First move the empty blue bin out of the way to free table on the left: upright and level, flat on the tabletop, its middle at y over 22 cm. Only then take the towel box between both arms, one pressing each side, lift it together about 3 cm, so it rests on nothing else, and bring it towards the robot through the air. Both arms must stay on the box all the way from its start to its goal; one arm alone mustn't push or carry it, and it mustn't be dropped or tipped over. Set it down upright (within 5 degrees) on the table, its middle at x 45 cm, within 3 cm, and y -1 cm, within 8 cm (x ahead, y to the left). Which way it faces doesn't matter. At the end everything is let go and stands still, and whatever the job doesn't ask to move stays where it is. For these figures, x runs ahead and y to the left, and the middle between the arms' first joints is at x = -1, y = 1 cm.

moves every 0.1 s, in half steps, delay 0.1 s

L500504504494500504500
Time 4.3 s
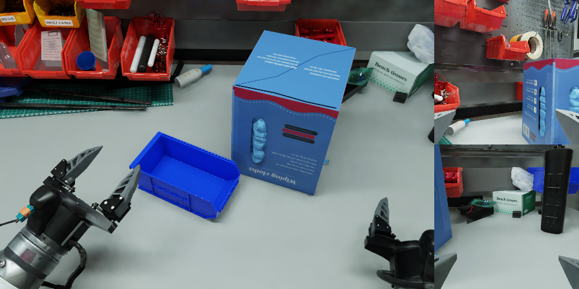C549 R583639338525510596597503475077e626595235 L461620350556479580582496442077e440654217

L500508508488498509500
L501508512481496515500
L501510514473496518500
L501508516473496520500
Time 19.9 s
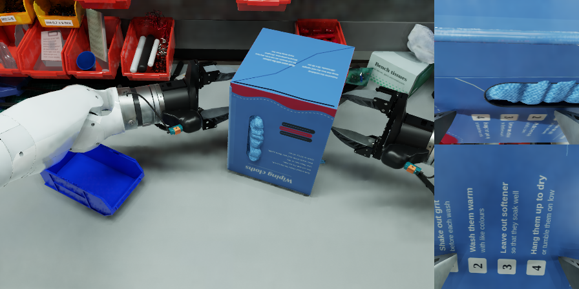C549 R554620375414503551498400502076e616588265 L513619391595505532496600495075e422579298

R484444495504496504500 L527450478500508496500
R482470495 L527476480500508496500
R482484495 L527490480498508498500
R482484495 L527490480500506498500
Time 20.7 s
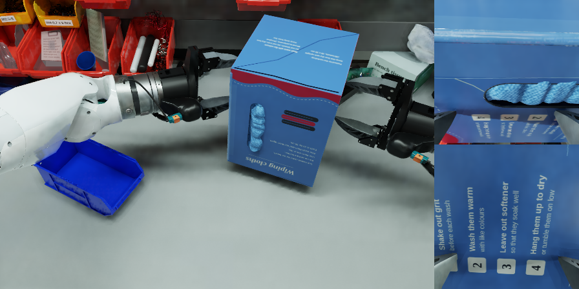C549 R554614375414502551498400501076e617586264 L513613391594505533496600495075e420576296

R484482497 L527488480500508498500
R482482497 L527488480500506498500
R482482497 L527488480500506496500
R482482497 L527488480500508496500
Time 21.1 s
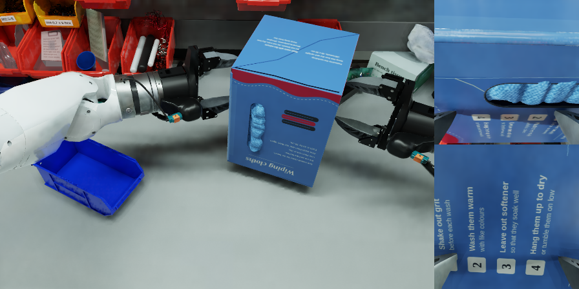C549 R554614375414502551498400501076e617586264 L514613391594505533496600495075e420576296

R482482497 L527488480500508496500
R482482497 L527488480500506496500
R482482497 L527488480500506496500
R477482483 L522488467500508496500
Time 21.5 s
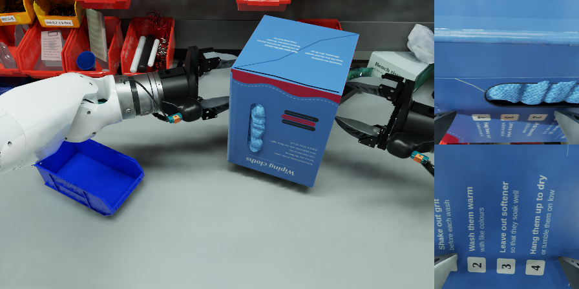C549 R554614375414502551498400501076e617586263 L514613391594505533496600495075e420575296

R470482470 L515486453500508496500
R458482438 L503486422498508496500
R449480415 L492486398498508496500
R444482399502496504500 L487486385500508498500
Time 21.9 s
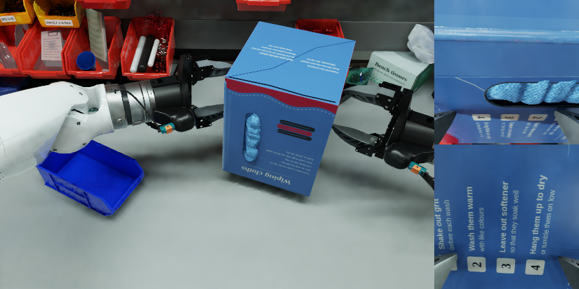C549 R550614368414502551498400501076e620586256 L510613383594505533497600495075e413574291

R444480397502496504500 L487486383500508498500e419506423
R442480393502496504500 L485486381500508496500e423518414
R444478393502496504500 L485482381500508496500
R448490403502494504500 L490492390500508496500
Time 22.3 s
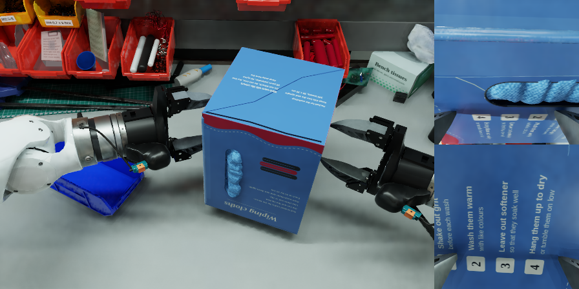C549 R541614349414503552498400501076e626586240 L501613364594505533496600495075e397575275

R453502415502494504500 L494506400502508496500
R469520450 L508524433500508498500
R481528477 L520532463500508498500
R488526493 L525528475500508498500
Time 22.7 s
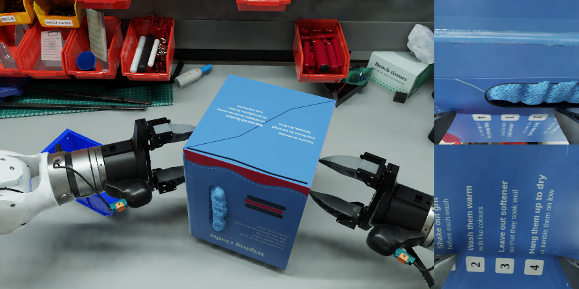C549 R536618336414502551498400501076e627588231 L496618352594505533497600495075e390578264

R486520493 L523524477500508498500e505514512
R500506496 L504510496500508498500e505514514
R518506499 L483508511500510500500
R516506499 L487506511
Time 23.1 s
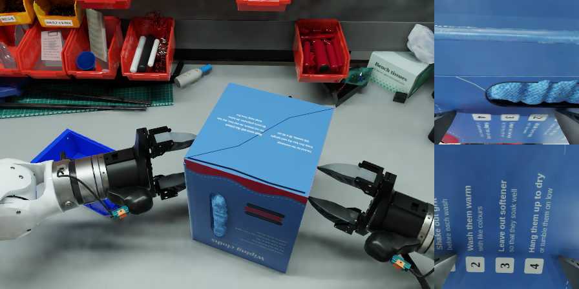C549 R537621336413500550500400500076e627588233 L496621352595503530498600495075e391580266

R508506502 L491504511
R500504498
hold
hold
hold
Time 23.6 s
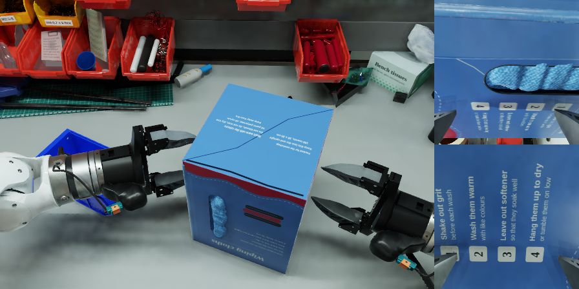C549 R538622336413500549500400500076e627588233 L495622353596504529498600495075e392580267

R518500493 L484498507
R535498486 L467498514
R549488485 L453490521
R553476485 L449482521
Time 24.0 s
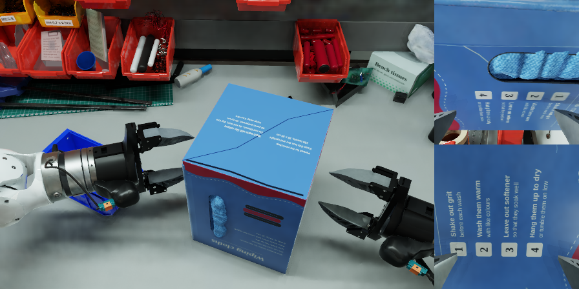C549 R542622334412501548500400501076e627588230 L491621354596504528498600495075e392580267

R543476489 L459478518
R532484494 L471482516
R514492497 L486492507
R506496502 L494496504
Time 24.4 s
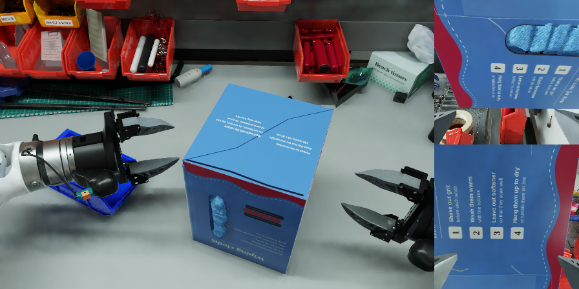C549 R549619331413500549500400501076e627588224 L484618357596504528498600495075e391580266

R502496502
R502496502
R502496502
hold
hold
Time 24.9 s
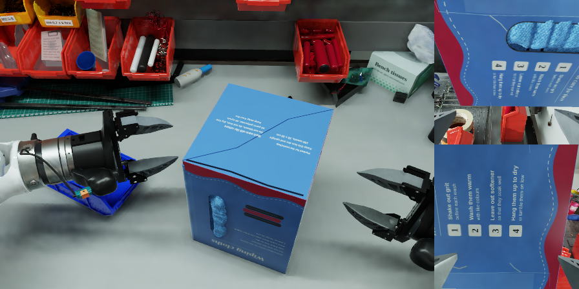C549 R549618331413500549500400500076e627588224 L483618357596504529498600495075e391580266

hold
hold
hold
hold
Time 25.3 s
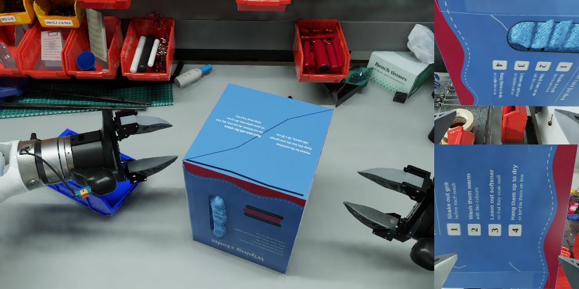C549 R550618331413500549500400500076e627588224 L483618357596504529498600495075e391580266

hold
hold
hold
hold
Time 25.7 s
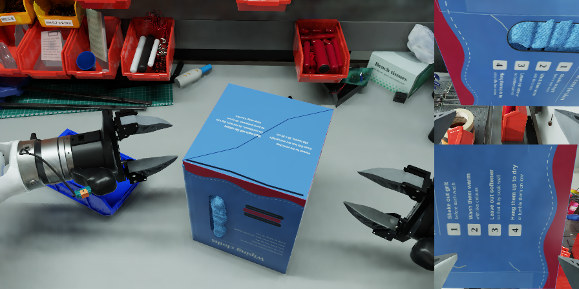C549 R550618331413500549500400500076e627588224 L483618357596504529498600495075e391580266

hold
hold
hold
hold
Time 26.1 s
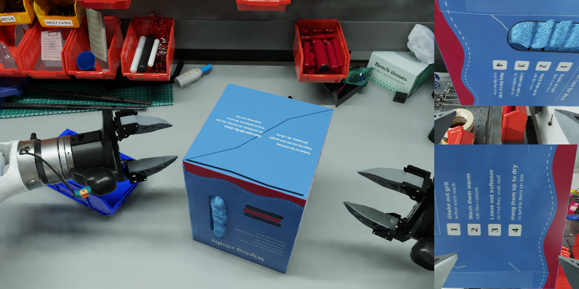C549 R550618331413500549500400500076e627588224 L483618357596504529498600495075e391580266

done
